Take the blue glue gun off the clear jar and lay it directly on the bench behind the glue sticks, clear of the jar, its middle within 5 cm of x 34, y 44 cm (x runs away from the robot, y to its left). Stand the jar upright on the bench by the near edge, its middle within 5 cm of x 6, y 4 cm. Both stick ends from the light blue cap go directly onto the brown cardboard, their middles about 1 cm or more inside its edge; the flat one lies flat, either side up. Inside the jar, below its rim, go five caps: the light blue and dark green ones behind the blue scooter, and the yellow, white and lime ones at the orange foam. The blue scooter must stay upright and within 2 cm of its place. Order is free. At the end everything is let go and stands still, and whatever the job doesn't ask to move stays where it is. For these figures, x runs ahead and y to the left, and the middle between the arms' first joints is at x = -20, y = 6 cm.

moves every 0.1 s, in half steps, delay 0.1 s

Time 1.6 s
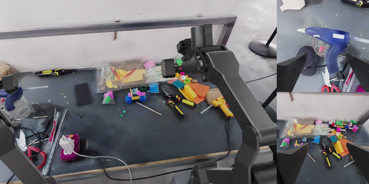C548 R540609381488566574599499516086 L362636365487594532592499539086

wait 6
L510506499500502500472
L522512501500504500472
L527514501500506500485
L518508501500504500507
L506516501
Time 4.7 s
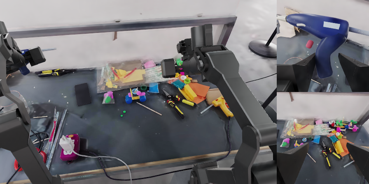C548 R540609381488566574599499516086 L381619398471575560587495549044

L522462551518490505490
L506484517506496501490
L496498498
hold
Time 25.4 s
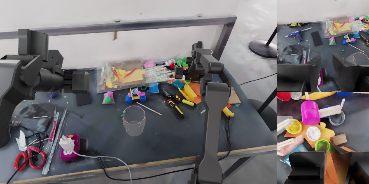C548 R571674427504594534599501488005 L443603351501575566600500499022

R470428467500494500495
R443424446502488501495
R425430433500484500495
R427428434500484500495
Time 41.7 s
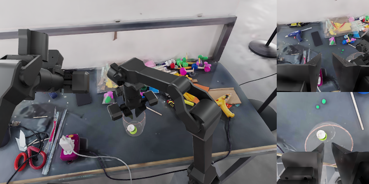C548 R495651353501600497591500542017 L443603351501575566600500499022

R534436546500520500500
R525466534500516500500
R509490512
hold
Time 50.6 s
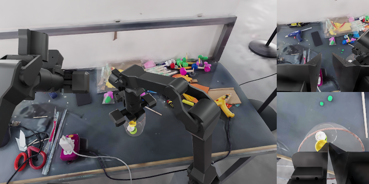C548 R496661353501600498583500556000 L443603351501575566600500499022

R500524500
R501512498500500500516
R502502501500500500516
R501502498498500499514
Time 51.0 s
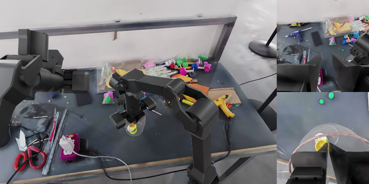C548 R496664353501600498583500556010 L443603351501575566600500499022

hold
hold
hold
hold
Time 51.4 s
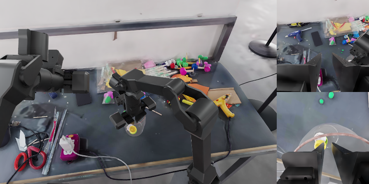C548 R496664353502600497583500556017 L443603351501575566600500499022

hold
R501464498
R500428500
R500408504
R502410505
R504422530502508501500
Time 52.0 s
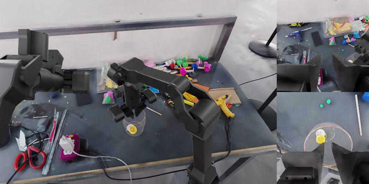C548 R496651353502600497583500556017 L443603351501575566600500499022

R508434555500514500500
R507466541500510500500
R504490514
hold
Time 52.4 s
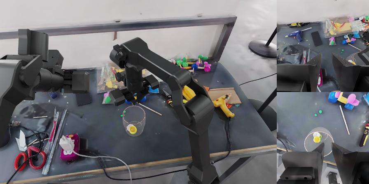C548 R497640361502600497587500550017 L443603351501575566600500499022

hold
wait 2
R496508523504504502500
R495530579509514505500
R500558649518526510500
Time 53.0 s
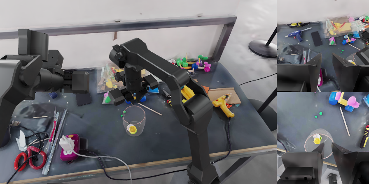C548 R496642364500600499587500549017 L443603351501575566600500499022

R517582692524534511500
R537590701526534510500
R548582673524530506500
R541554612514520503500
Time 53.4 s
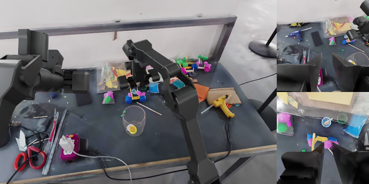C548 R501659400495599514596500529017 L443603351501575566600500499022

R520522547506508501500
R501502510
hold
hold
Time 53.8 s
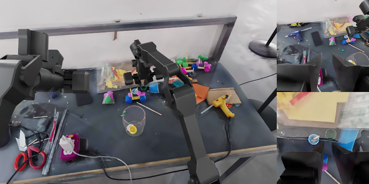C548 R505664409496598519597500523017 L443603351501575566600500499022

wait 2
R499510506
R497518514
R494524519
R494524519
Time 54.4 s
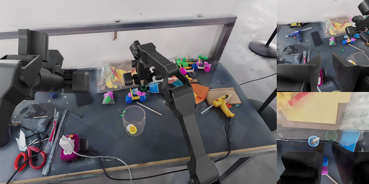C548 R504667411496598519597500523017 L443603351501575566600500499022

R495524518
R495522518
R496526511
R494528506
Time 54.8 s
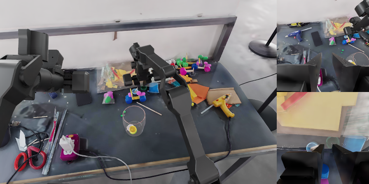C548 R503672414496598519597500523017 L443603351501575566600500499022

R496520503
R497510501500500500483
R498502499502500501483
hold
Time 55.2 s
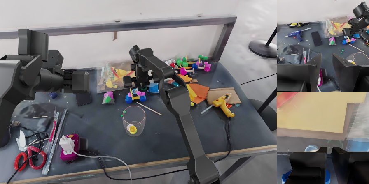C548 R503675415496598519597500523004 L443603351501575566600500499022

hold
hold
hold
R502490485
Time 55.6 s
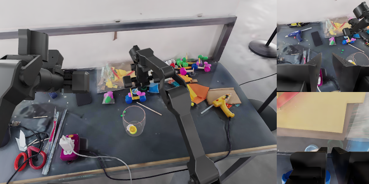C548 R503675415496598520597500523003 L443603351501575566600500499022

R505480471
R505444462
R507410463
R497406439500494500497
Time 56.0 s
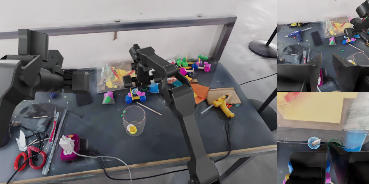C548 R503667409495598520597500523003 L443603351501575566600500499022

R487420415500486500497
R489460441500490500497
R495488479
hold
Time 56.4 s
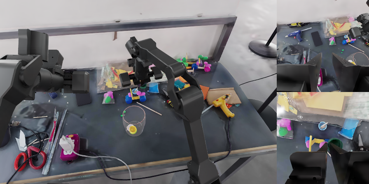C548 R502653398494598519596500529003 L443603351501575566600500499022

hold
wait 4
R489496474496500500497
R469480407485500498497
R455462333474502497497
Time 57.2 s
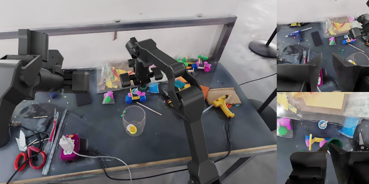C548 R501653394494598517596500528003 L443603351501575566600500499022

R463456290470502493497
R487462301472504489497
R501476366482504492497
R506490444491502495497
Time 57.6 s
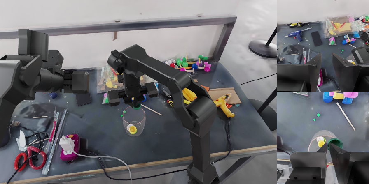C548 R495644357500600499597500526003 L443603351501575566600500499022

R503496490
hold
hold
hold
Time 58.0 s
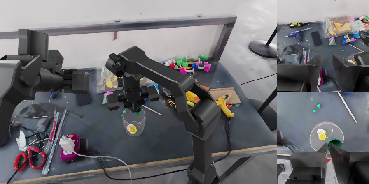C548 R495643353502600497597499526003 L443603351501575566600500499022

hold
R499512502
R500524500
R501532498
R501530498
R498530499
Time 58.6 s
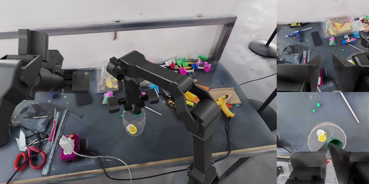C548 R495648353502600497597499526003 L443603351501575566600500499022

R500530500
R500528500
R501528498
R501530498
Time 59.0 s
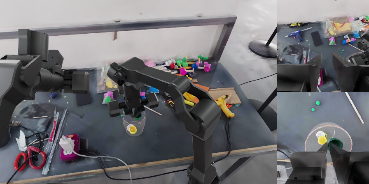C548 R495653353502600497597499526003 L443603351501575566600500499022

R501530498
R500530500
R498530499
R501530498
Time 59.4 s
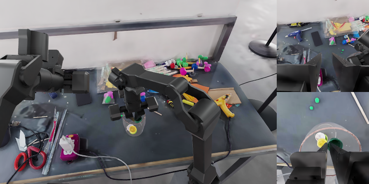C548 R495659353502600497597499526003 L443603351501575566600500499022

R501530498
R501518498500500500514
R500506500500500500513
R500500500500500500512
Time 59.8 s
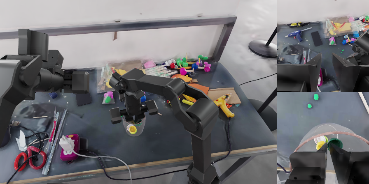C548 R496664353501600497597499526011 L443603351501575566600500499022

hold
hold
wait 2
R500452500
R500404500
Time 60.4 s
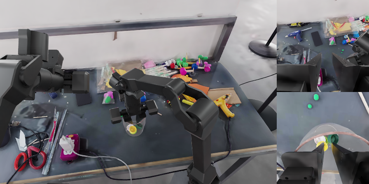C548 R495663353501600498597499526017 L443603351501575566600500499022

R502388522504504505505
R501400544510508508505
R501416573516514513514
R501428590519516515511
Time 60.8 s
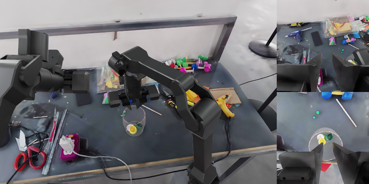C548 R495642359497600502598502522023 L443603351501575566600500499022

R500432598523518517516
R500432598521518516509
R499460559513512509506
R499488518503504504500
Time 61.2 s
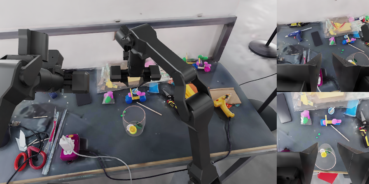C548 R495630378488598517599510511043 L443603351501575566600500499022

hold
hold
hold
hold
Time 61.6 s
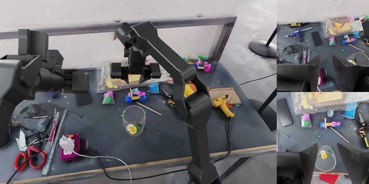C548 R495629379488598517599510510043 L443603351501575566600500499022

hold
R498516517500504500500
R493560562496516503500
R492612610494530506500
R500650628492540507500
R508650614492538507500
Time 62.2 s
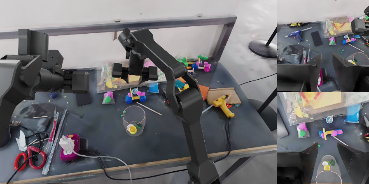C548 R494645393488598516599513496043 L443603351501575566600500499022

R510606574494524506500
R508546532498510504500
R499506506
hold
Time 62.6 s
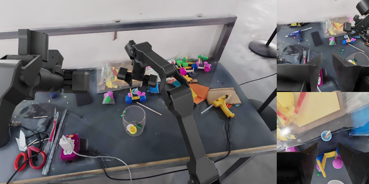C548 R496663405488598515597515481043 L443603351501575566600500499022

hold
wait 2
R500512504
R499522511
R499528513499500497500
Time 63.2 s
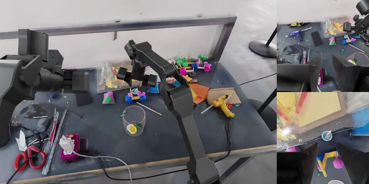C548 R496664406488598515597515481043 L443603351501575566600500499022

R498528512
R497526514
R498528512
R499518511
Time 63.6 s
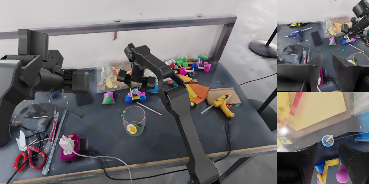C548 R495670408488598514597514481043 L443603351501575566600500499022

R499520506
R496524503
R496518503
R500510500498500499486
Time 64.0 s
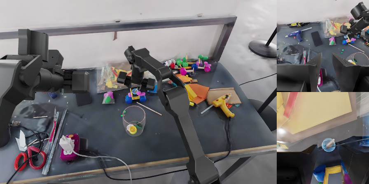C548 R495674409488598514597514481043 L443603351501575566600500499022

R502500501500500500486
hold
hold
hold
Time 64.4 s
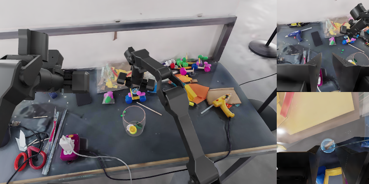C548 R495675409488598514597514481030 L443603351501575566600500499022

hold
R498500499500500500495
R500500500500500500495
R500500500500500500495
R500500500500500500506
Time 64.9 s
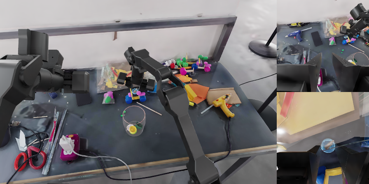C548 R495675409488598514597514481029 L443603351501575566600500499022

hold
R500500500500500500490
hold
R500500500500500500492
R500500500500500500493
